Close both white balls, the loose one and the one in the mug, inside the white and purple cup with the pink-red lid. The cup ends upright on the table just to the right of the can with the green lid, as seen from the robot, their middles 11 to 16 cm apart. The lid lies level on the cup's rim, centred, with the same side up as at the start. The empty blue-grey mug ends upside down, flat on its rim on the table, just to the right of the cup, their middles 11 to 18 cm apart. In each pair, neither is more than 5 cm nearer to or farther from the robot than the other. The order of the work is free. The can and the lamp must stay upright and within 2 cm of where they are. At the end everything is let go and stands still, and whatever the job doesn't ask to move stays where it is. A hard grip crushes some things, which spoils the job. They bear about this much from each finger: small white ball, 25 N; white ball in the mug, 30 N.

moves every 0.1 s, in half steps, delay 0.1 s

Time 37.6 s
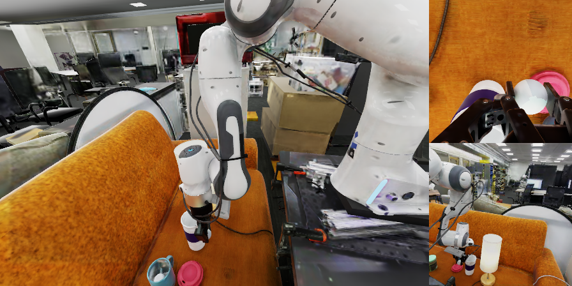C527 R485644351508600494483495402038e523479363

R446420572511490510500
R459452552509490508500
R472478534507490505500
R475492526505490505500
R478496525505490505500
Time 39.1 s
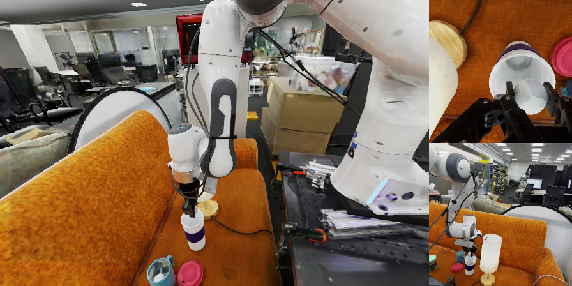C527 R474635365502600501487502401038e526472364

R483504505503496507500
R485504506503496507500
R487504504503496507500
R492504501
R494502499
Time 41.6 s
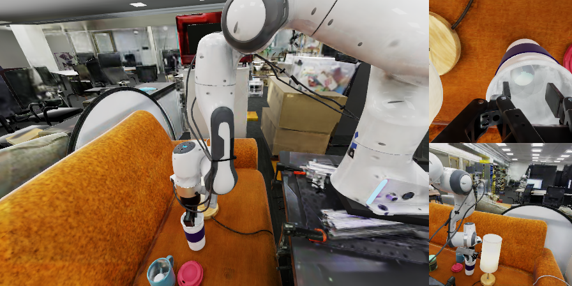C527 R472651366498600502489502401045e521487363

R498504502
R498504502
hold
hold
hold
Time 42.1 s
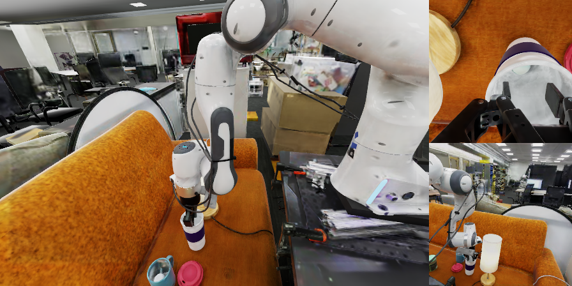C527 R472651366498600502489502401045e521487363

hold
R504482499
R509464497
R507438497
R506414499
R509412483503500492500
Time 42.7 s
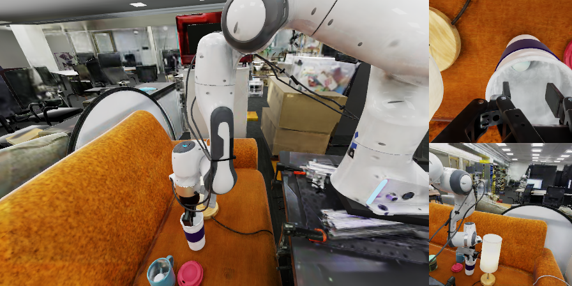C527 R470648366496600502489502401045e521485363

R513418468504500487500
R518438452505500483500
R519458446505502483500
R521472449505502485500
R521480457505504485500
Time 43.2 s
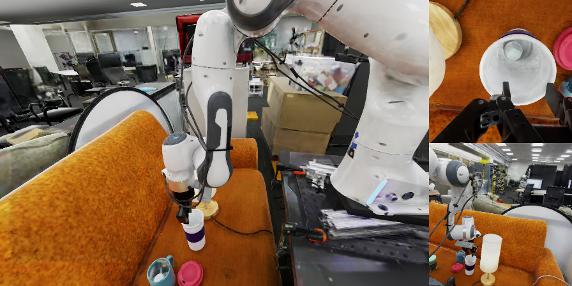C527 R468640361500600505491505401045e522478359

R522482467502504486500
R516482474502504488500
R513480482502504490500
R511480482504504488500
R509480479504504487500
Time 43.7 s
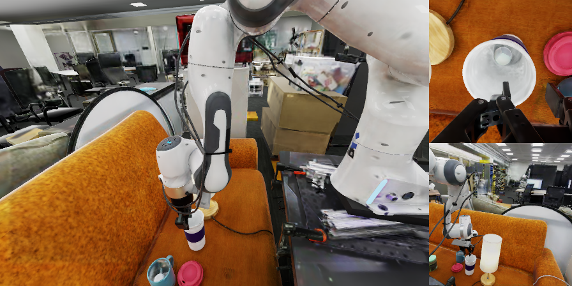C527 R470640357503600507492507401045e521477355

R508480479504504487500
R507480483502504490500
R508482487501504492500
R511482492501504492500
R513482494501504492500
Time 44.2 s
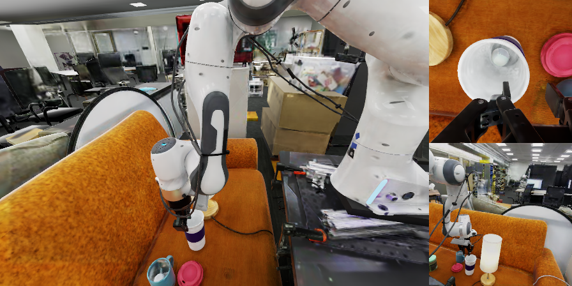C527 R469640355506600508492508401045e521477354

R511482494501504492500
R507484493501502494500
R507486493
R507492497
R508498499
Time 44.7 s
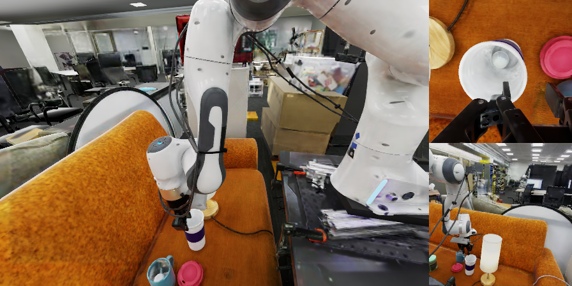C527 R469638354509599509491510401045e522476354

R508500499
R506502499
hold
hold
hold
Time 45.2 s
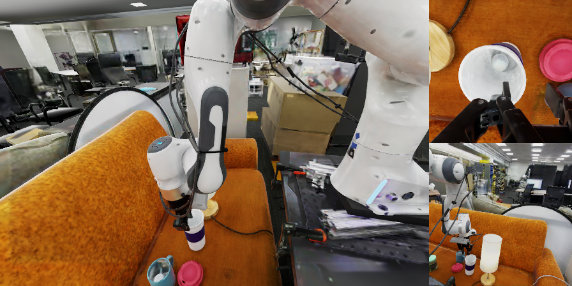C527 R471638354510599509491509401045e522475354

hold
R500514502
R501530504
R503550505
R503568507
R497564508
R489560508
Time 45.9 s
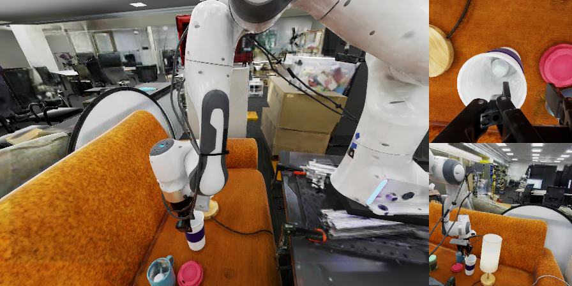C527 R474642354511599508490509401045e521477354

R483554507
R479544507501498506460
R479534505501498506460
R481528505501498506460
R481524505501498504467
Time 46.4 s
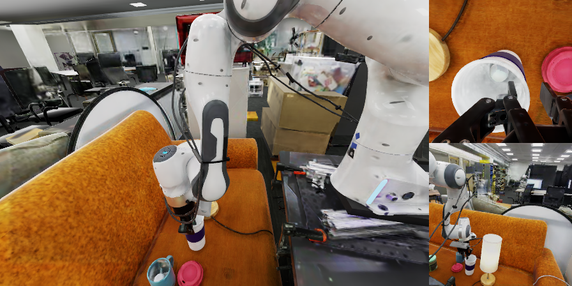C527 R474646354511599508490509401024e520481354

R481522505501498504476
R483522505501498504485
R485522504501498504493
R489520504501500504493
R493518505500500502493
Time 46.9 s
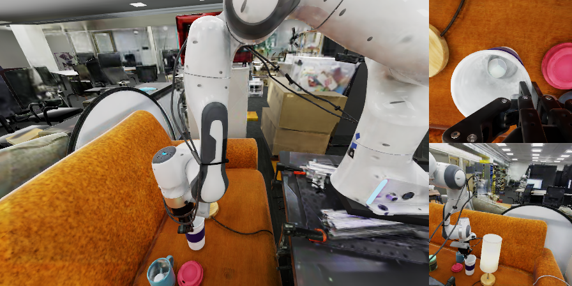C527 R472646354510599508491509401008e519482353

R497518506
R499518508
R499518506
R501518506
R500500502
R501482496
R499472492
R500462486
R502462486
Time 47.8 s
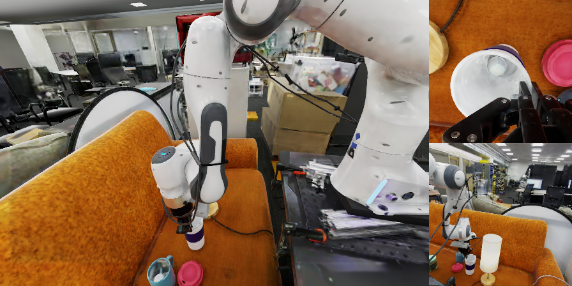C527 R471646354509599508491509401008e519482353

R504462488
R508466489
R510468489
R512470490
R512470490
R514472490
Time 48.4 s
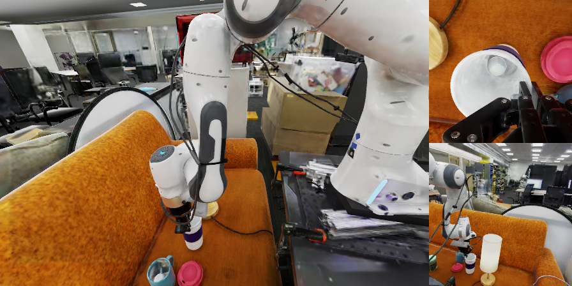C527 R469644354508599508491509401008e520481352

R513476494
R512484498
R510494502
R506500503
R502504502
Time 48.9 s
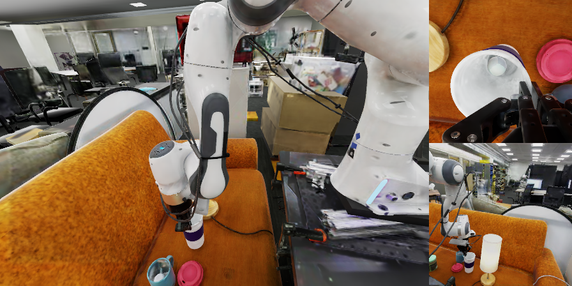C527 R471641353509599508491509401008e521477352

R498506502
R496506499
R496506499
R496506499
R496506499
R496506501
R496506501
R496506501
R503500482500492502493
R512492465500486502493
R524484441500480502493
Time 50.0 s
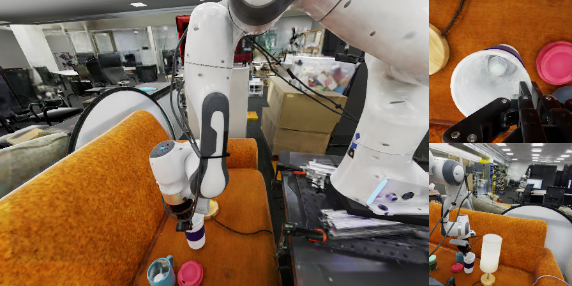C527 R472641351509599508491509401008e521477351

R539478425502474502493
R543470422501474504493
R549464423501474504493
R552460428503478507493
R556458430503478507493
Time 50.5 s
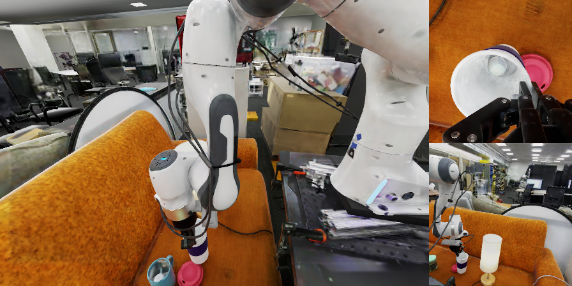C527 R478640336509599508505507400007e521475343

R544464455503484507493
R544466453503484507493
R545468449501484506493
R550470439501482506493
R540472454501486506493
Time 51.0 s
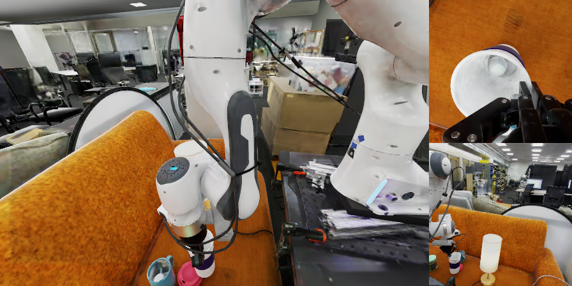C527 R486638324508599509516508402007e522471334

R543476450501486506493
R544478444501482506493
R549480435501480506493
R540482452501484506493
R538490454501482506493
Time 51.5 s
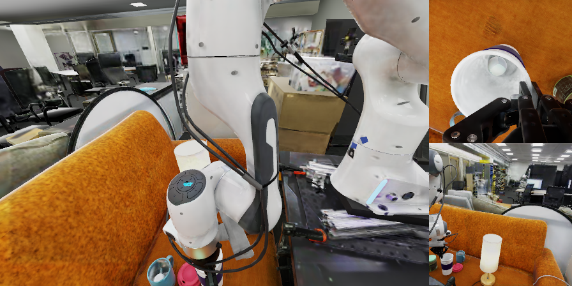C527 R494638311507599510526508404007e524470324

R533498459499480506493
R530504462499478506493
R527506470499482506493
R519516481499484506493
R512522490497488506493
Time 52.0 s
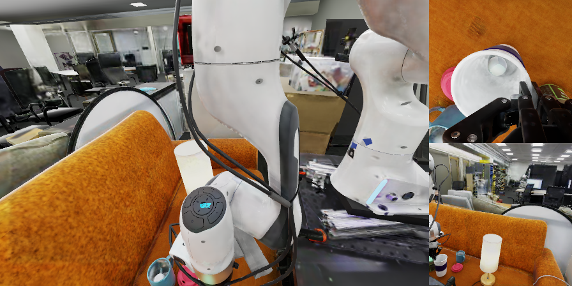C527 R499639304505599512537509407007e526471315

R507524497497490506493
R500524500497492506493
R494518501497492506493
R492518499497494506493
R490518498497496506493
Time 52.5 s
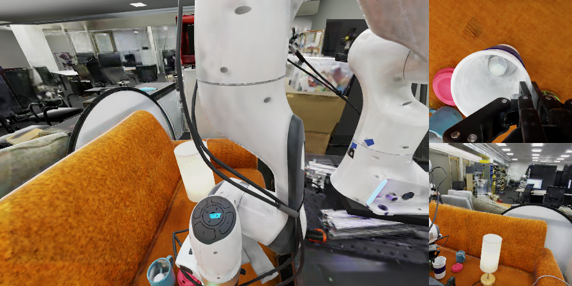C527 R501643303504599511540509409007e526474311

R490520498497496506493
R492520499497496506493
R492514499497498506493
R492510499
R492508499
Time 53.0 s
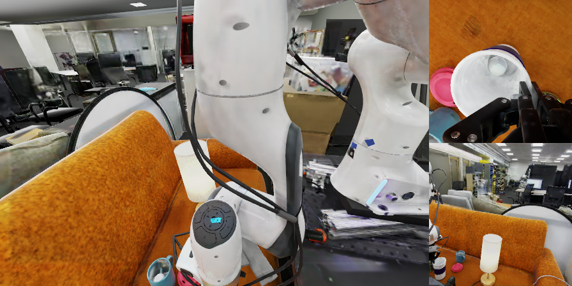C527 R501645303504599511541509409008e525476310

R492508501
R492508501
R492508501
R492508501
R492508501
R492508501
R492508501
R492508501
R492508501
R492508501
R492508501497498504533
R492508501497498504533
R492508501497498504531
R494506499497498504523
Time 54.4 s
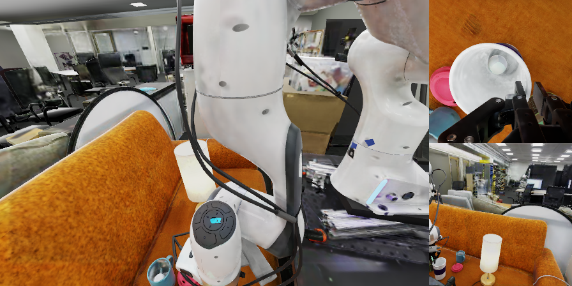C527 R500645303503599511541509409026e525477310

R498502500499498504514
R500500498500498502505
R500496498
R501496496
R500496500
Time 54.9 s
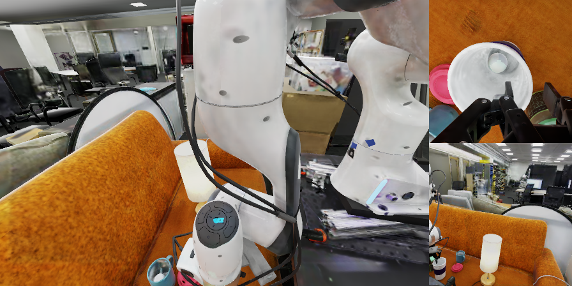C527 R500646303501599510542509410040e525477309

R500496502
R500496502
R500496502
R500496502
R500474500
R500454498
R498424500
R501402504503498496500
R492386525510486491500
